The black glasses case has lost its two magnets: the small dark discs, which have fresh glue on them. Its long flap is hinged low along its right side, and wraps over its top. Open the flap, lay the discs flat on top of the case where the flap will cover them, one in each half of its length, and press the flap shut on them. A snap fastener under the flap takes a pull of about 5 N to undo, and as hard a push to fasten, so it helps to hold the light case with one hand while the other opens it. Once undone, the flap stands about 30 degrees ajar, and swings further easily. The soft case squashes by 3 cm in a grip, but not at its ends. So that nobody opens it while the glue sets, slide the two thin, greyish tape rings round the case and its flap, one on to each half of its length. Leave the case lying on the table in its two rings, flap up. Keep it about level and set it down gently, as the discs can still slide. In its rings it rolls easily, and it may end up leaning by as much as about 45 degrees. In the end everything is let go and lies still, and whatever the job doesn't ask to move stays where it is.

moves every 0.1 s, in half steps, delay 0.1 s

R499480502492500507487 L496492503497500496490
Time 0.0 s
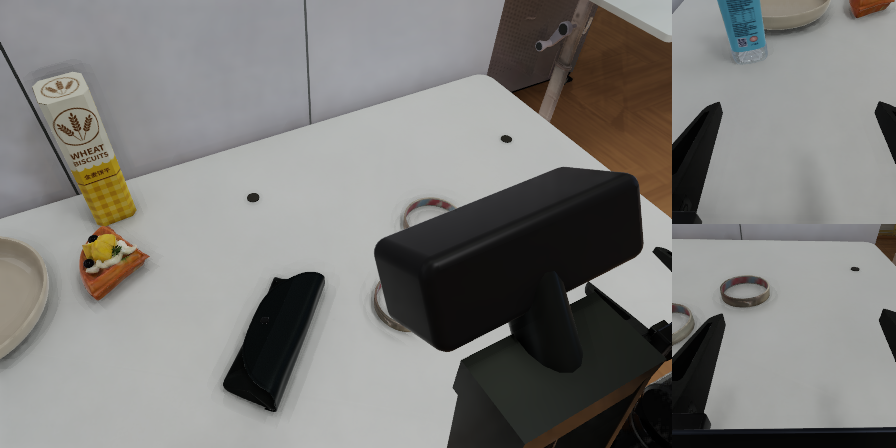C548 R577612335456501590590496544097 L430617261454516587589505546097

R497462505482500513487 L494486508494498495491
R492442512476498517493 L493474519491502491495
R487436516470498518500 L489468526489502487500
R488458514478498511500 L494480524489504490500
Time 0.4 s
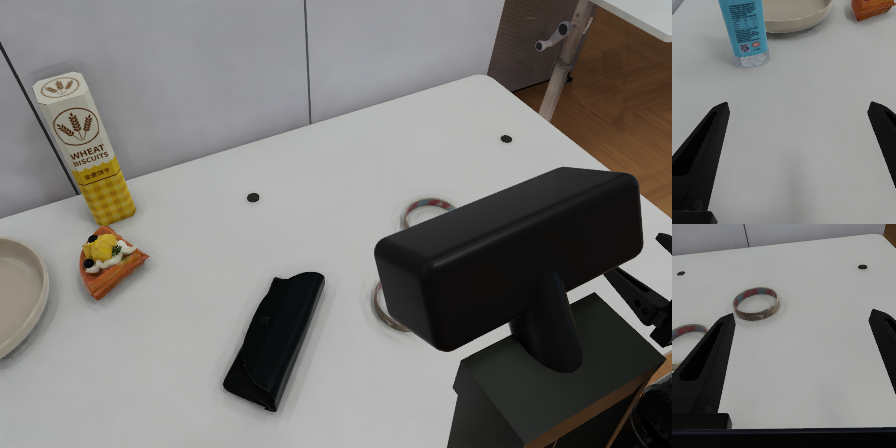C548 R576603336455507589589511544084 L428613262454520587589504546088

R484460519478498511500 L494484533485506490500
R476454524469498516500 L495480545481508488500
R480460521479498510500 L499484538487508491500
R475466527479498510500 L499494542485506490500
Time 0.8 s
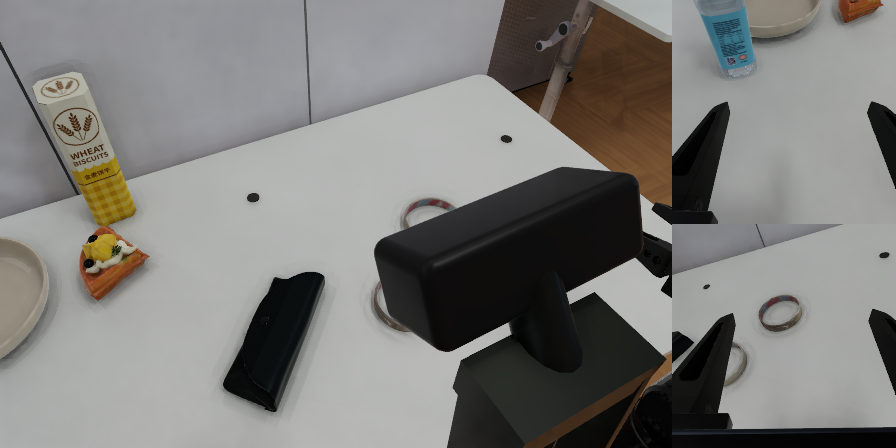C548 R573593339453516587587527542084 L428608269460528587591502541088

R466466532470498514500 L505494552484510492500
R472470528478498509500 L504494545488508494500
R463478528476498508500 L518502548486514493500
R452478532469500511500 L514504552485510494500
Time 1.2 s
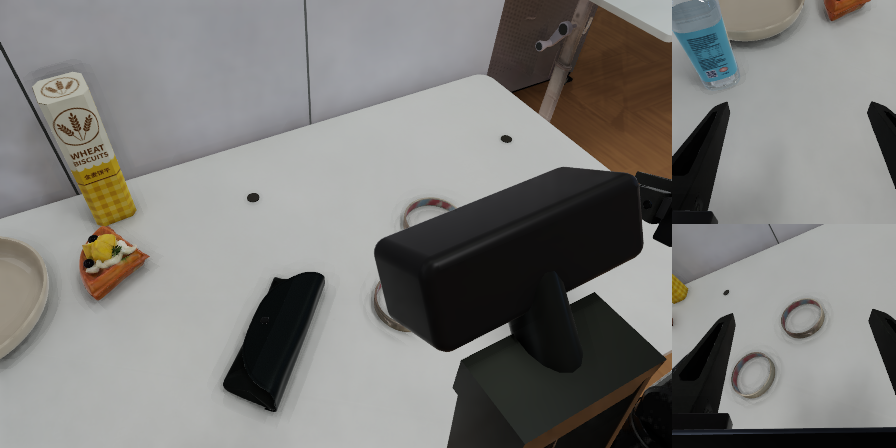C548 R568586345451525584584541536084 L428606276466536587593501536088

R444480525477490506500 L515502546487510495500
R451488529478496504500 L514510543486508497500
R445490532471500508500 L517510545486508497500
R443492532475500505500 L520508544488508496500
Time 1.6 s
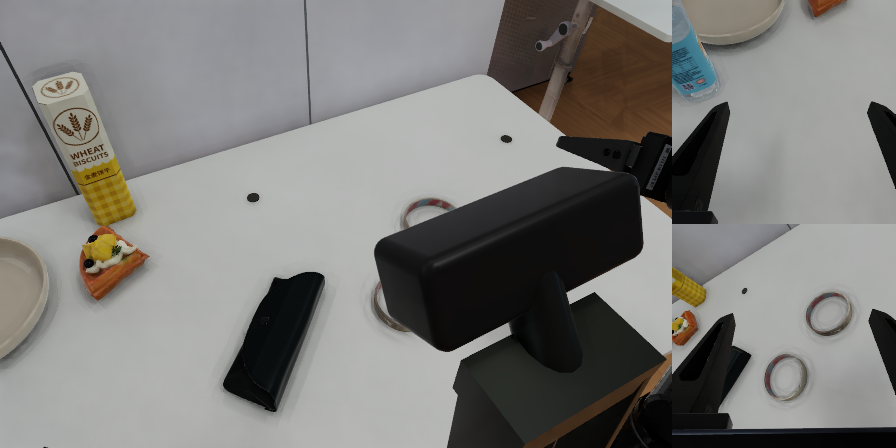C548 R559582350447535578579553530084 L431606284472543586595502530088

R438500529475500501500 L522512541489508499500
R433506526474500502500 L523514539489508499500
R425508527474498502500 L526514541487510498500
R426516522473500500500 L526514538488508501500
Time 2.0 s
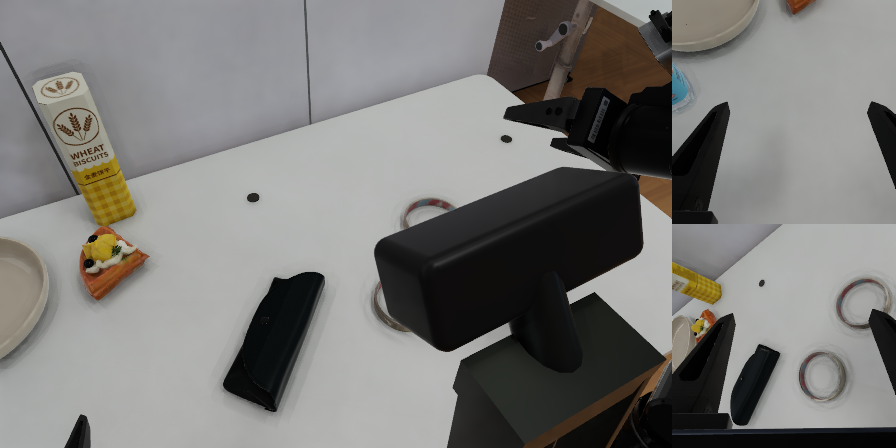C548 R547581356446545571577561520084 L435607291478548585597502524088

R426520518475500501500 L526516536488508501500
R423524514476500499500 L529518535489508499500
R450518510484500496500 L518514525494504499500
R450522506487500495500 L522516523493506501500
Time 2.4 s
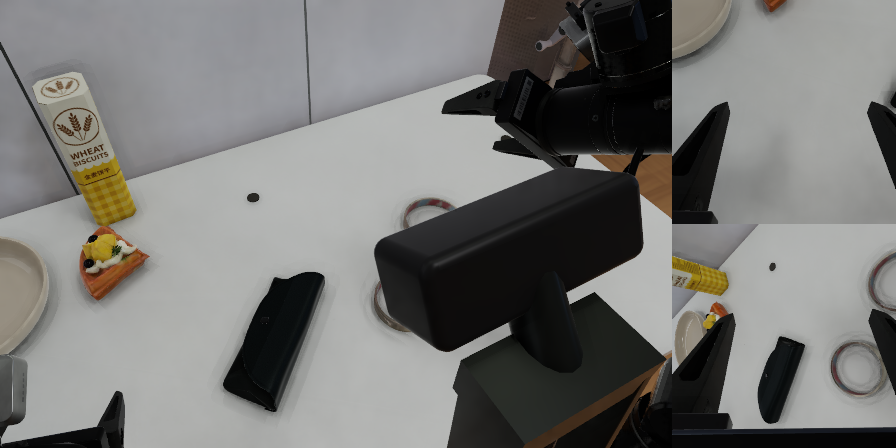C548 R533583359445556563576564509084 L440609298482553583598504519088

R440528503481504497500 L527516525493506501500
R425536502479502496500 L532518530491508500500
R448530500487500495500 L522516523493506501500
R453530496488500494500 L521516520493504501500
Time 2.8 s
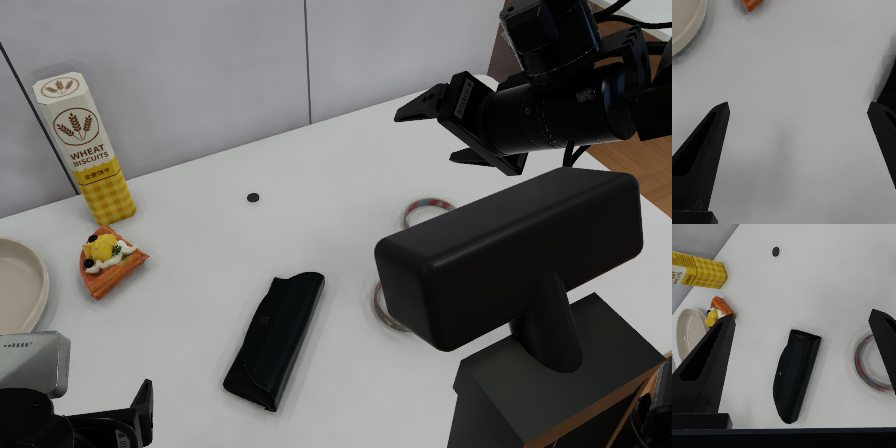C548 R522588360447563557577564501084 L445611302486556582599505514088

R446534492485502494500 L529518522492506503500
R430542491483502494500 L535520525492508503500
R454536494488502494500 L525518517495504502500
R456536489489500495500 L523518516495504502500
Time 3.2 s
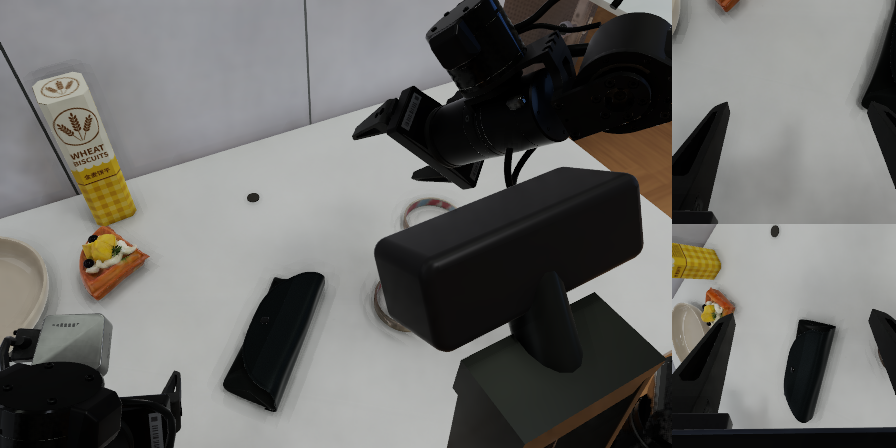C548 R512593359449569551578562493084 L450613305488558580599507509088

R450540483488504494500 L529520517493506501500
R439550480486502493500 L536522521492506503500
R456540484490500493500 L524518515495504502500
R462540483490502493500 L528520512495506502500
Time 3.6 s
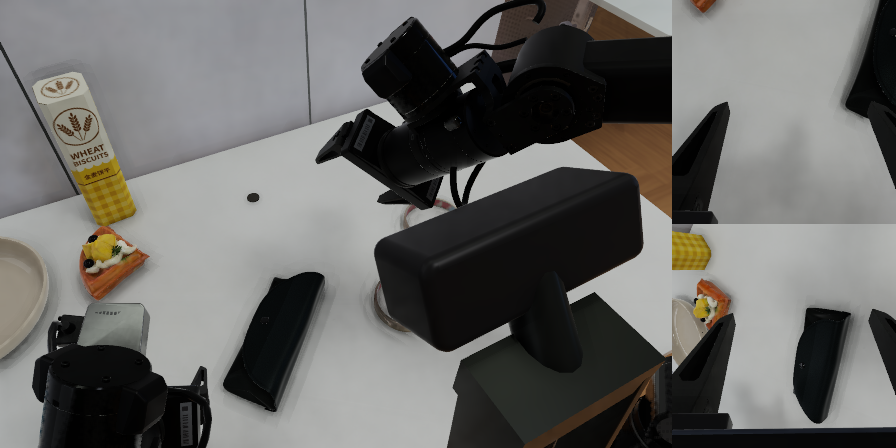C548 R503600356452574547579559487084 L455616308491561579600508505088

R456544477490504493500 L532522512494506504500
R447554473489502490500 L537524515494508504500
R464544479491500491500 L526520511495504502500
R467542476493500492500 L524520510495504502500
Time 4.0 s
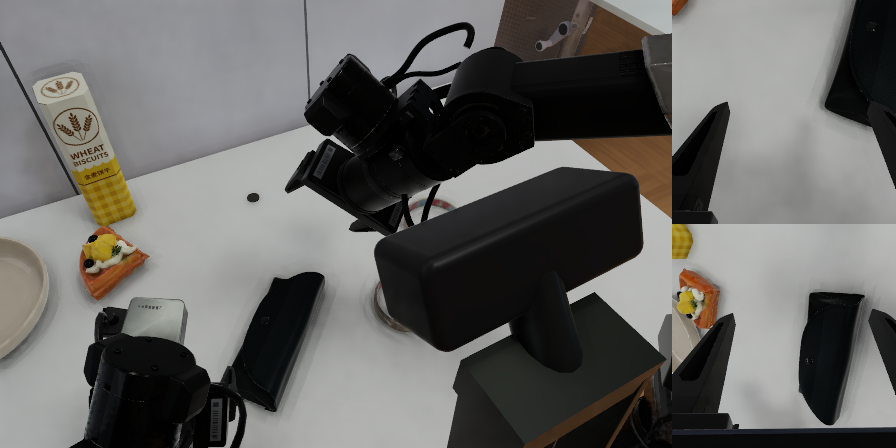C548 R494607352456579542581555481084 L461619310494563578600510500088

R464548470493504492500 L533522510494506504500
R458554467491502491500 L535524511494506504500
R468548475494500490500 L528520507495504502500
R477536479495502493500 L520516506496504503500
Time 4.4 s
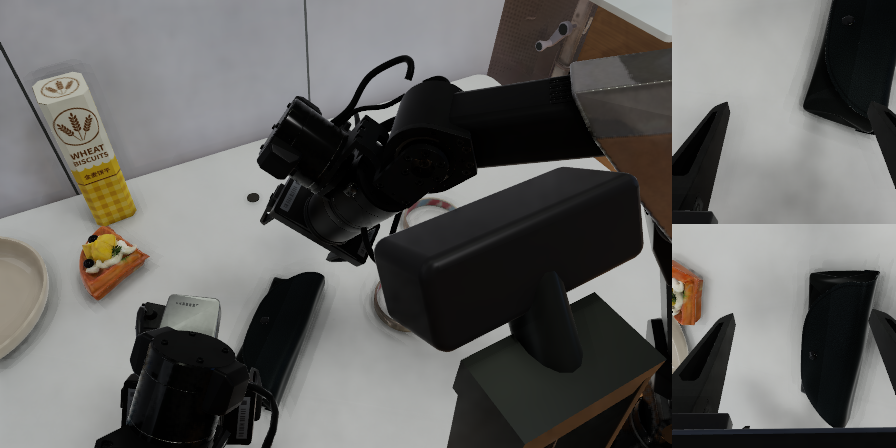C548 R487615347460583539583551477084 L467622312496565576599511496088

R481532479496502494500 L518514505
R483528480498502495500 L516514504496502503500
R487528482496502494500 L514512503
R489524486 L512510504
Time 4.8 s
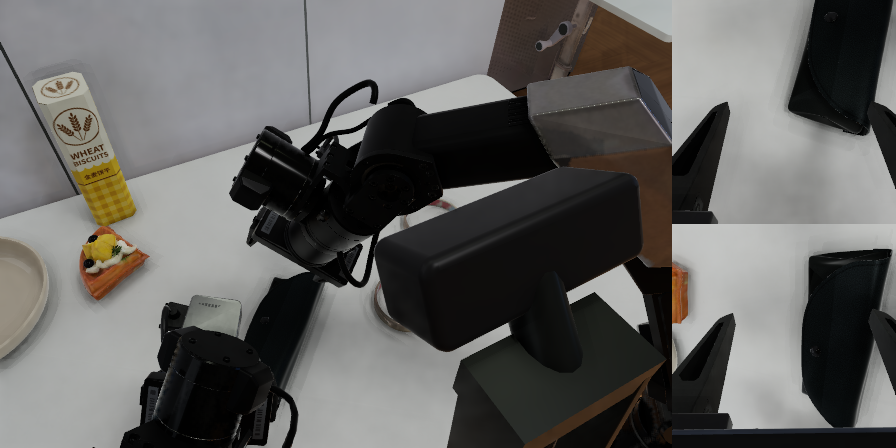C548 R484620344463585537584548475084 L470623312497566575599513493088

R492518489 L510510503
R494518490 L508510502499502502500
R492518489497500496500 L508508502
R494520490 L508508502
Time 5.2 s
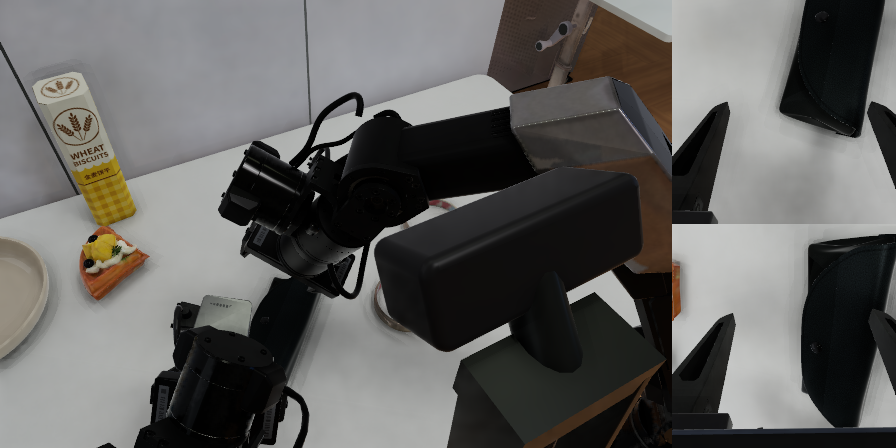C548 R482622342464586537584547474084 L472624313497566575599513492088

R494518490 L506508501
R496512494 L504508502
R498508495 L502506501
R499508497 L500504500
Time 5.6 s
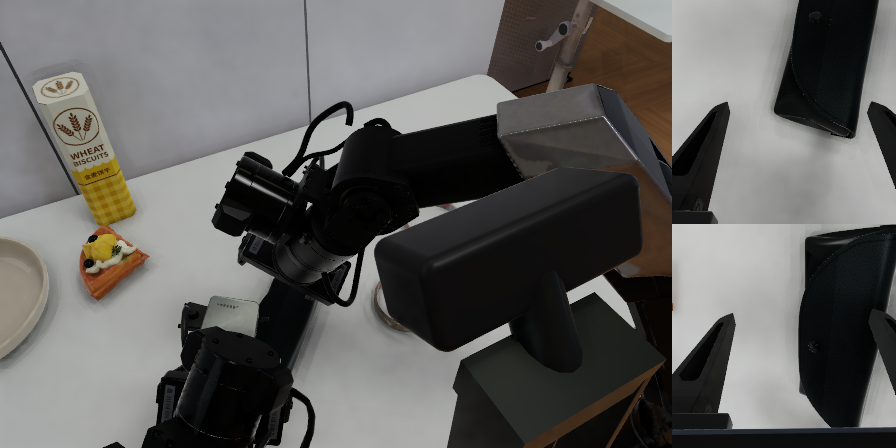C548 R482624341465586536585546474084 L473625313497566575599513492088

R499506497
R499506497
R499506497
R499506497
hold
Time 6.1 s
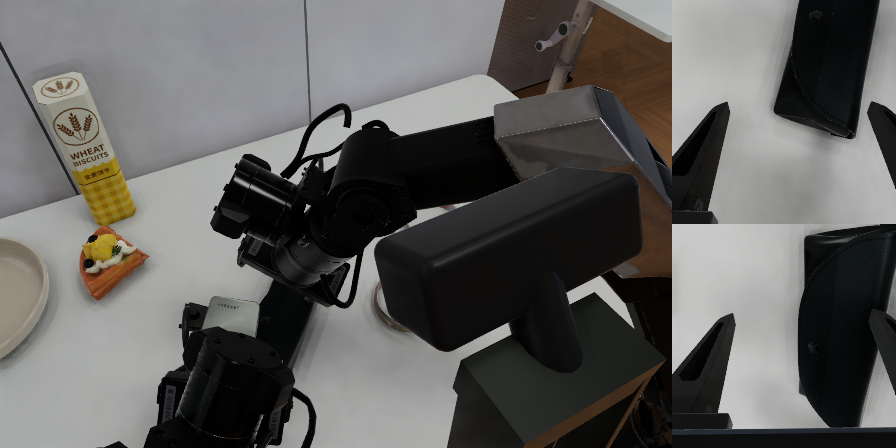C548 R481624341465587536585545474084 L473625313497566575599513492088

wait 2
R508506497499502497500 L506508501
R516508495498502495500 L515516501
R522510493499502493500 L519522498
R523510494499502493500 L517524498
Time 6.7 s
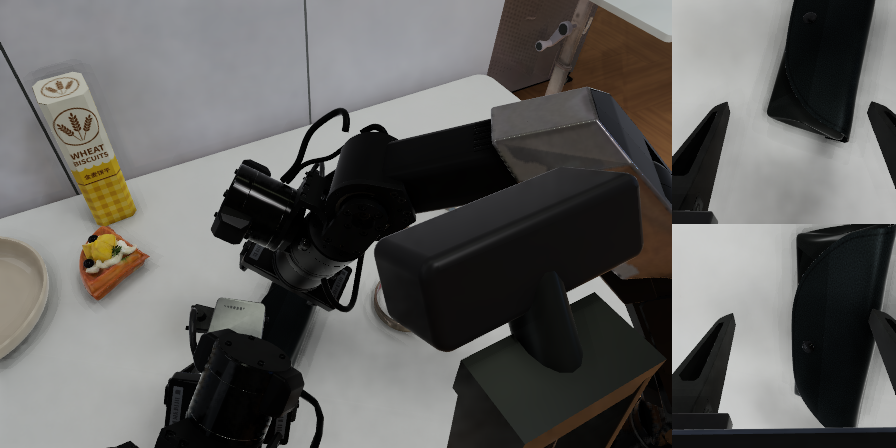C548 R482626340467588535586543472084 L475627313497566575599513493088

R513520496497502492500 L509532505
R507532499497502487500 L503542511
R500542500495500484500 L499546511
R496546503495500484500 L497544510
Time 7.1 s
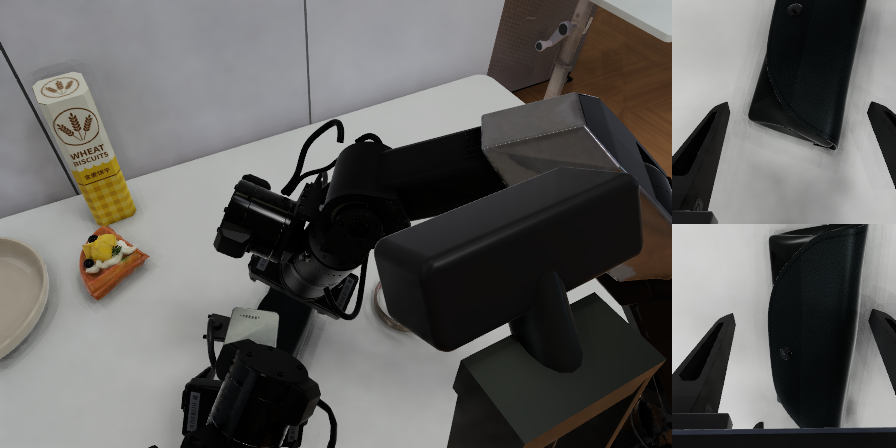C548 R485630339473590534588537471084 L477632315497565576599512493088

R494538504494500486500 L497536510
R495534504494500486500 L497534510
R496520507497500492500 L497522505496500503476
R499508506 L497514501496500503476
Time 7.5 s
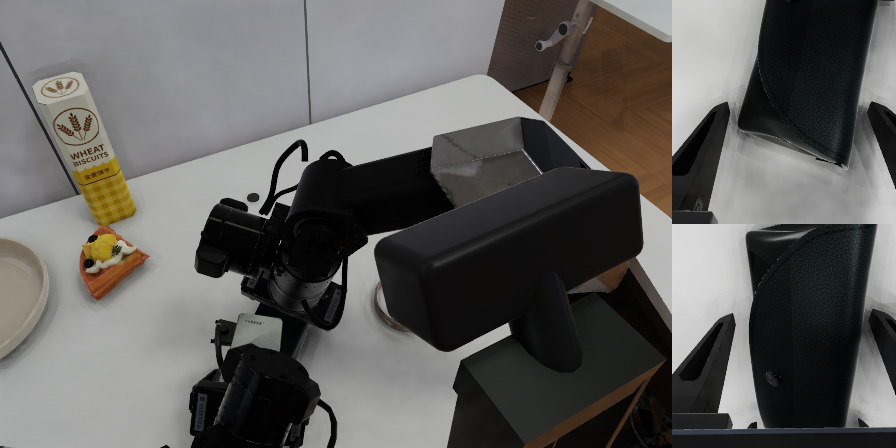C548 R484637339482593531591528470084 L477638317497566575599513493082

R502504505 L498504499497500501487
R503504504 L498502499498500499492
R503504504 L498504499498500499493
R503504504 L498504499498502499493
R505504503501500503482
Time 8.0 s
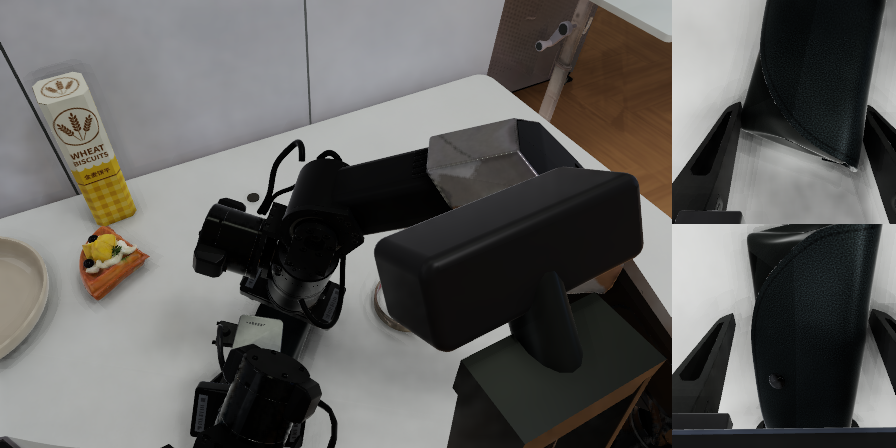C548 R484637339482593531591527470084 L476638317496566575599513493072

R509506500503500508482
R513504496504502513479
R514502494505500516486
R515504492507500517481
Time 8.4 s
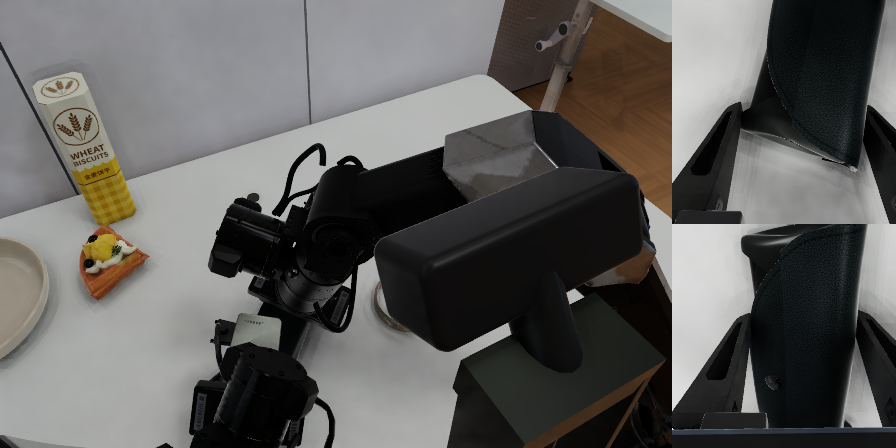C548 R485638340476591533589534471061 L476638317497566575599513493072

R515504492507500517485
R514504494506500514460
R512504495504500513460
R506500496508500520460
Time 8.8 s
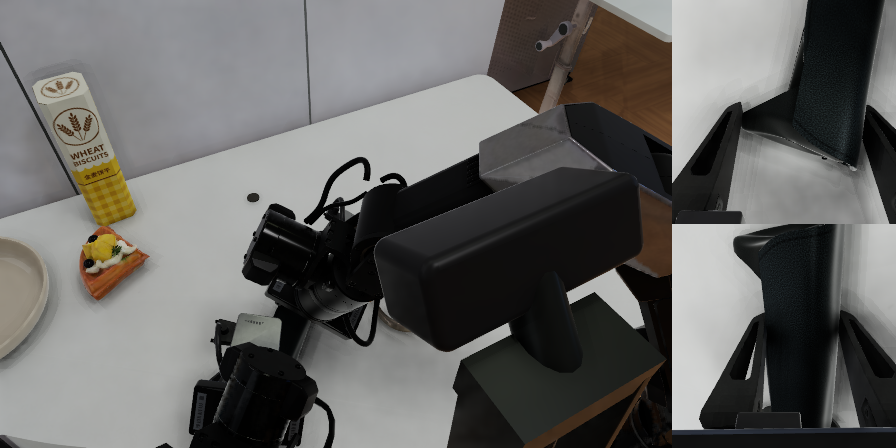C548 R487638339465586536584546472044 L476638317497566575599513492072

R507500495510500525460
R509500496511500531460
R510498494512500533460
R513500493510500532490
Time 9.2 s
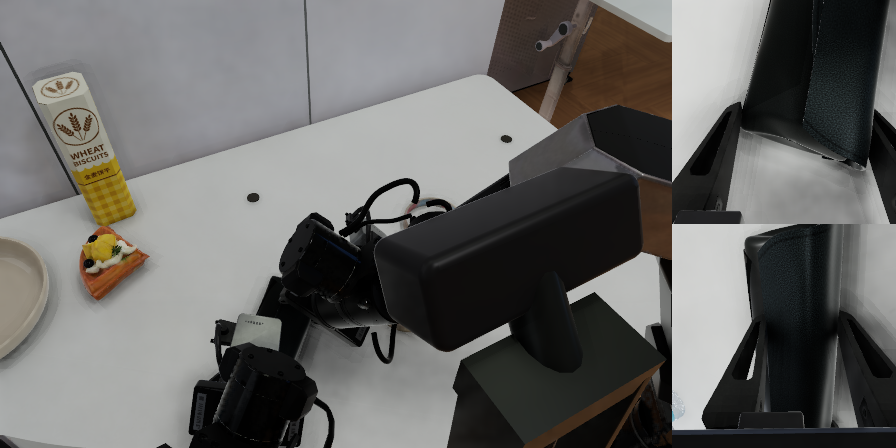C548 R487636339449575542574563476043 L476639317497566575599513492073

R513500493510500532490
R513500493510500530490
R514500491510500530485 L500500500499500502489
R514502491505500516486 L500500500499498502488
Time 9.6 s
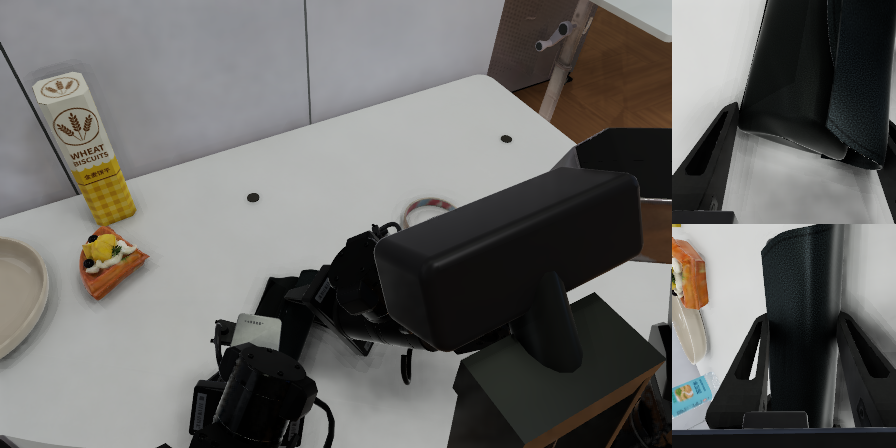C548 R488635339433557548556581481040 L476639317497566575599513492076

R511508492501500503487 L500500500499500502488
R506506492501498498487
R506506492499498497487
R506506492
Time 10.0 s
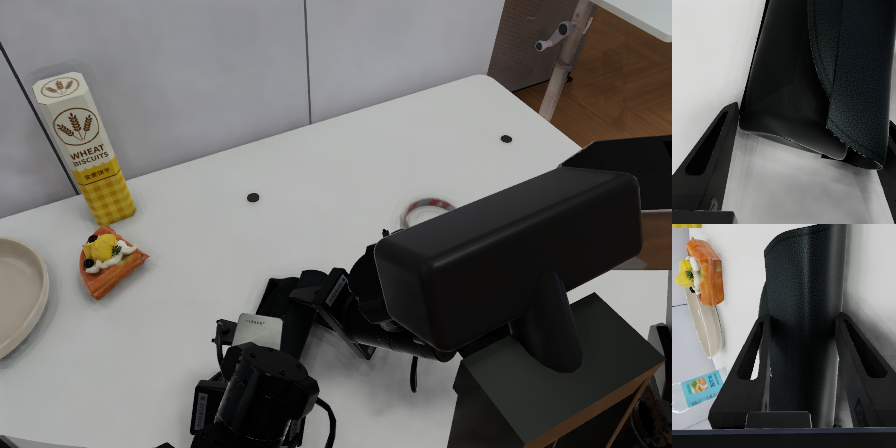C548 R489635339430552549550585483039 L476639317497567575599513492076

R505506494
R505506494
R505506496
R503506495
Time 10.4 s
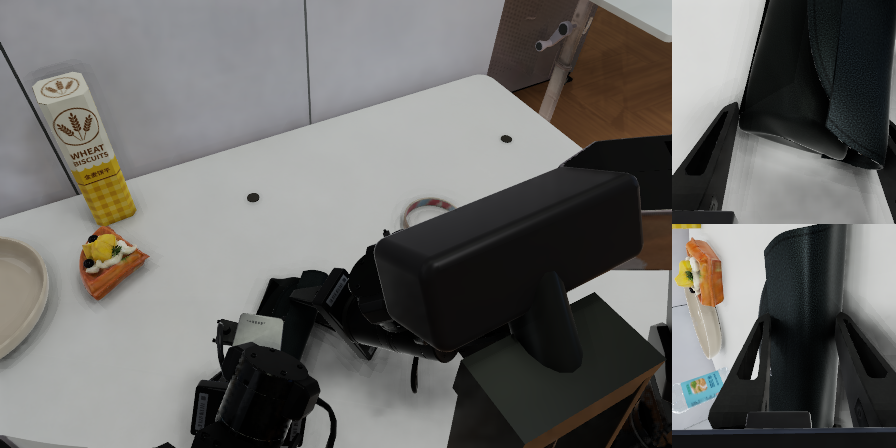C548 R489635339430552549551584483039 L477639317497567574599513492076

R503504495
R503504495
R502504496
R500504496
R500504496
R502504496
R502504496
R501504498
R499504497
R500504496
R499504497
R501504498
R499502497501500498514 L497500501500498500522
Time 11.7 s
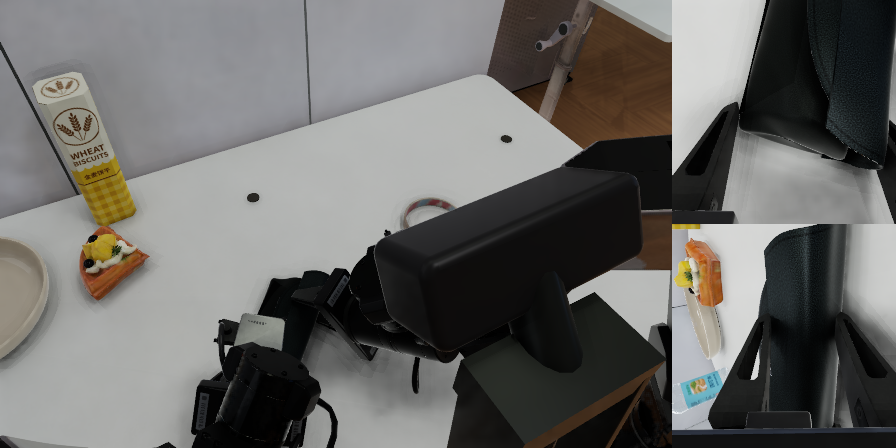C548 R489635339430552549551584482039 L477638317498567574599513491076

R499500497501500498506 L497500501500498500522
R492492503500500500519 L501500498500502500514
R488488505500500500515 L506502496
R487482504500500500528 L507496474496506500500
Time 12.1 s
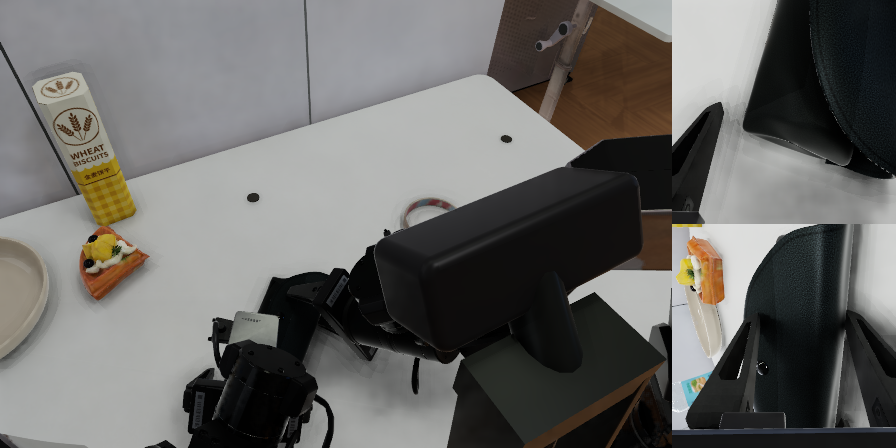C548 R489634338430552549551584483057 L476638318496566575599513494096

R488478505500500500522 L505488455492506498500
R495482504498500499512 L501476437489508499500
R503486504 L499464432488510496500
R503484504 L500456439492508494500
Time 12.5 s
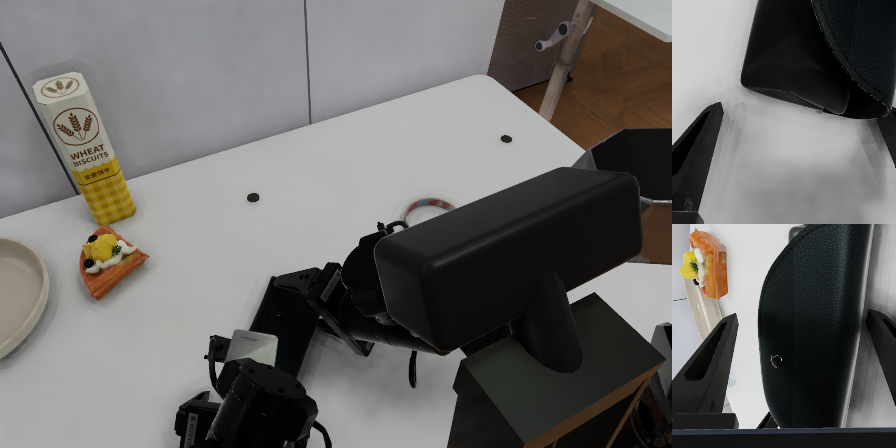C548 R488631337430554547553583483081 L475638308497573568598514489096

R510476498503504504500 L484438474496508491500
R518468496504506506500 L472424506497508489500
R522460493504504506500 L456412525499502488500
R524446501506502505500 L460430547498502490488
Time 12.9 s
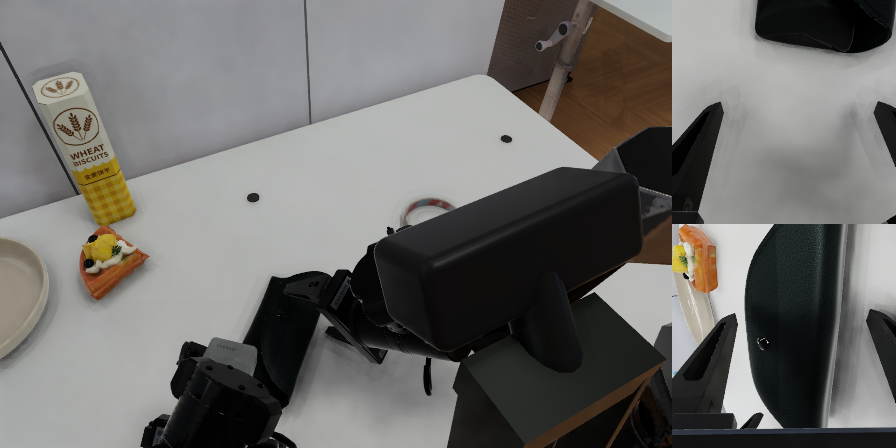C548 R492631334432557546557581483082 L470632301503581558597511480096

R525432508511500505500 L463446567496504491488
R522428514511498505500 L468462571494504495494
R511434526513494502500 L472480576493502496500
R501438541516492499500 L480490582491502495500
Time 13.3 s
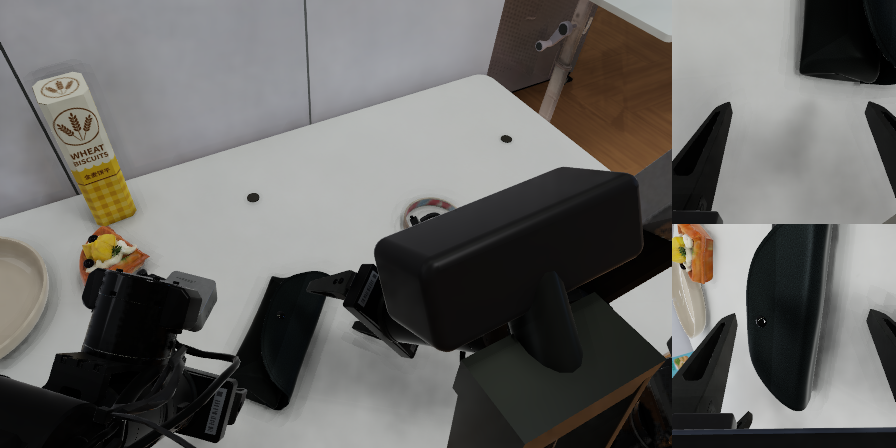C548 R499626333434560545563577490082 L464623311510585552596505474085

R496438552518496500500 L482496583490502497500
R478454565520492497500 L486498571492504498500
R460468578523488494500 L489500560495504497500
R465474568516498499500 L493496539
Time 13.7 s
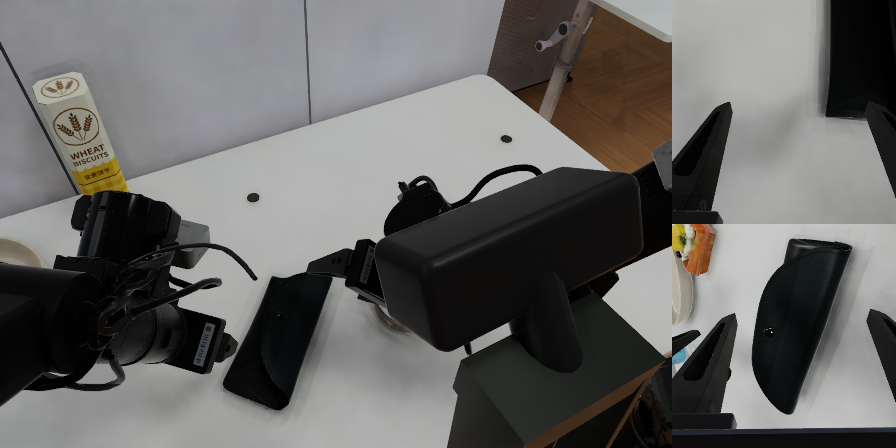C548 R498621339434561544570571507082 L461623323513589544595501470085

R466480566514498498500 L497494523
R458480573522490493500 L501490512
R463478568519496498500 L502486510507500499500
R464482569517496498500 L502484510507500499500
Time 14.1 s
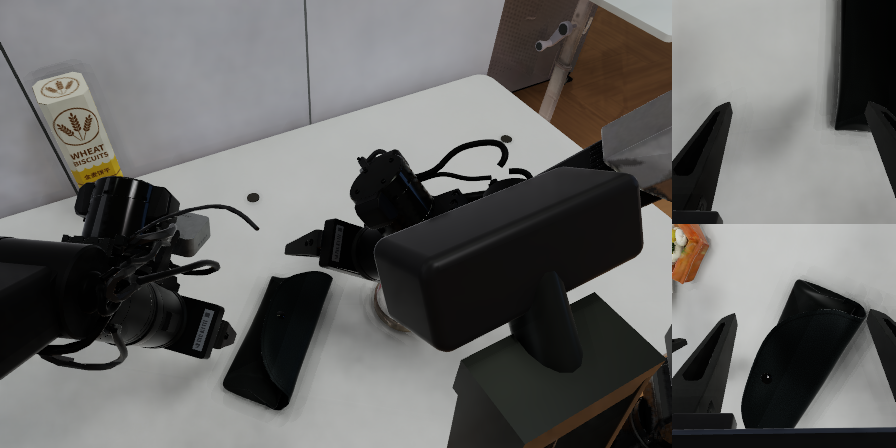C548 R492622348436563544576562521082 L460625326514590542595500470085

R458482577522490493500 L502484510507500499500
R466478570517496498500 L503488508
R466482570518496496500 L502492505
R460482578524490492500 L501494503
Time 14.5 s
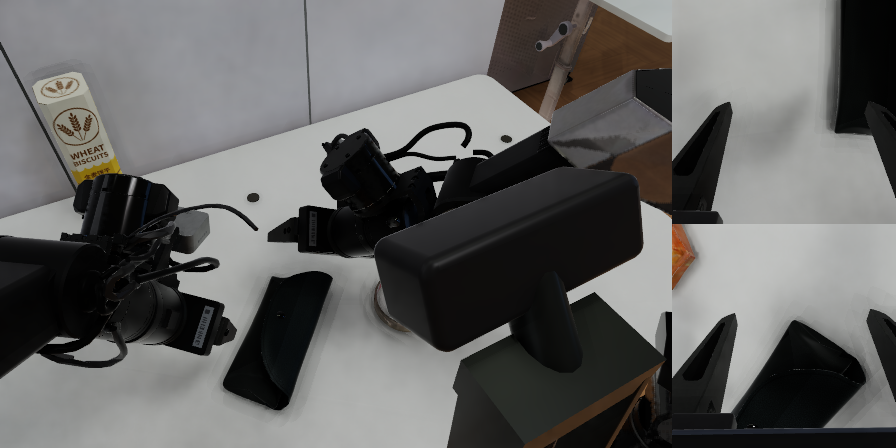C548 R487625357439566544579551534082 L460624326514589543595500470085

R464476569519496498500
R466482570517496498460
R459480580524488492460
R467476573519494498471
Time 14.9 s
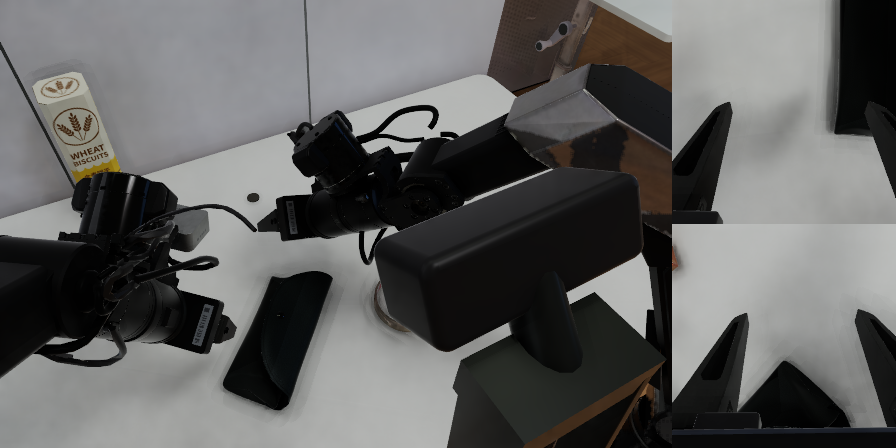C548 R481626366441567544579537548058 L460623327514589544595500470085

R469482574518496496490
R462480582524490492500
R465476572521494499500
R472484567519496498500
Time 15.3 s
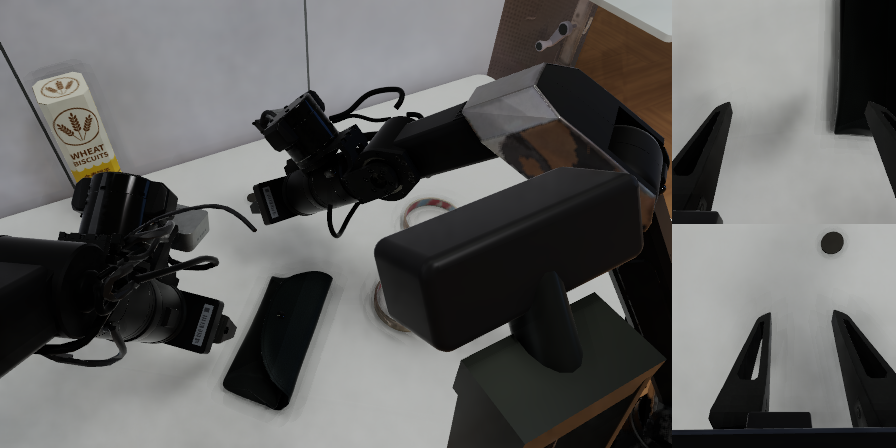C548 R475628376443568546577524560039 L460623327514589544595500470085

R472486567521492495500
R471484570520494497500
R483482554515500501500
R485482546514502503500
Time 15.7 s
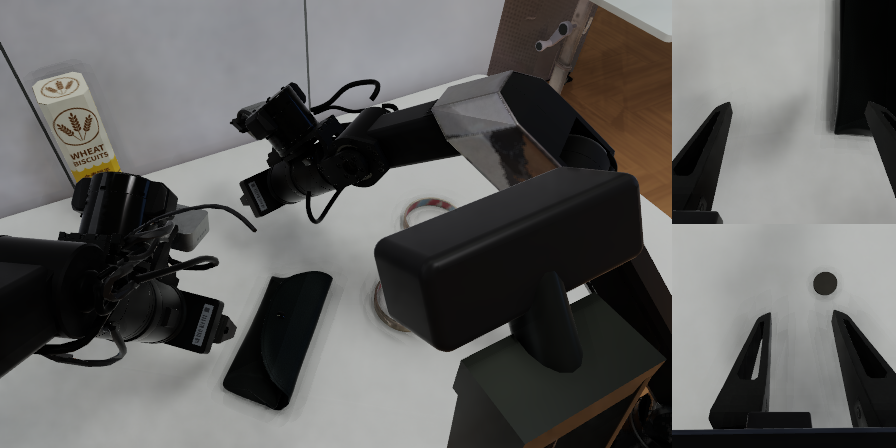C548 R470630383445570546573512568039 L460623327514589544595500470085

R487484543514500503500
R488482545514500503500
R491484545513502502500
R491480543513502505500
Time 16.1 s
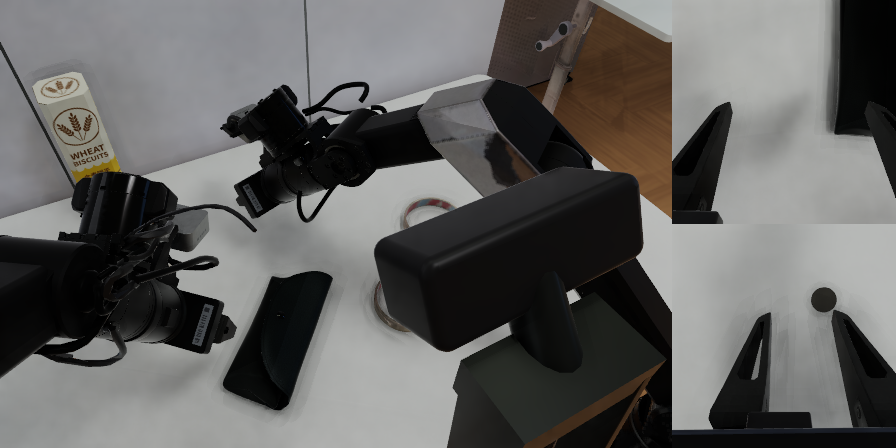C548 R468633386446570547570506571039 L460623327514589544595500470085

R492478541513502505500
R492478541513504505500
R492478541513504505500
R494478538511504505500
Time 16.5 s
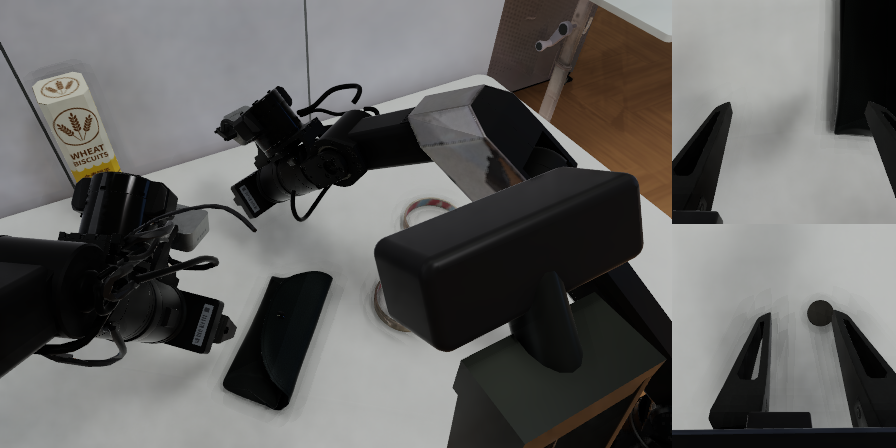C548 R467635388447570548568502573039 L460623327514589544595500470085

R498474535510504507500
R500468531509506509500
R501468530509506509500
R499468529509506509500
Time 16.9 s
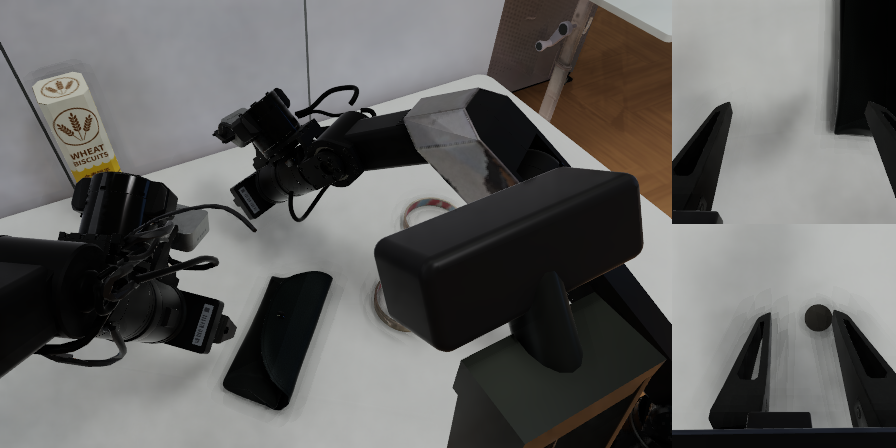C548 R466636389447570548567500574039 L460623327514589544595500470085

R499468529509506509500
R500476522506504505500
R500482513504502505500
R499490506
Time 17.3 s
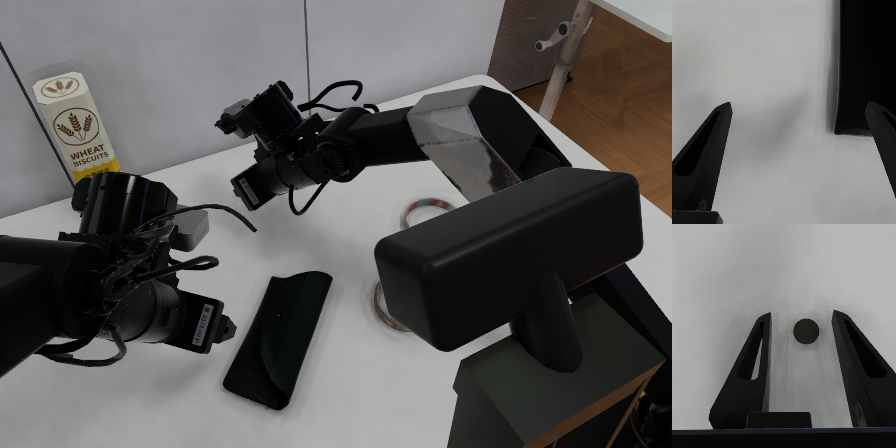C548 R466633392446567551569500573039 L460623327514589544595500470085

R499496502
hold
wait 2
R505518498 L502516517500498500500
R510536498 L503532533
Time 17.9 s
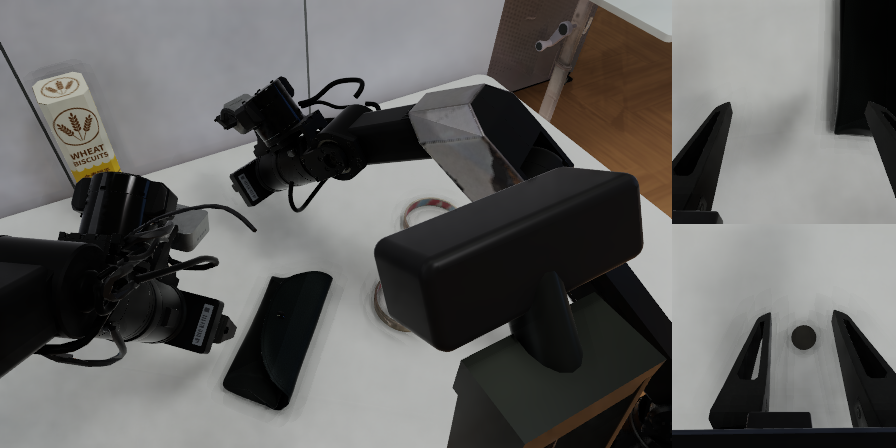C548 R466632392445566552569500573039 L460623327514588545595500470085

R511542497 L516542540498496499500
R505536498 L528548537496494500500
R501528498 L547526518
R500528500 L557504498
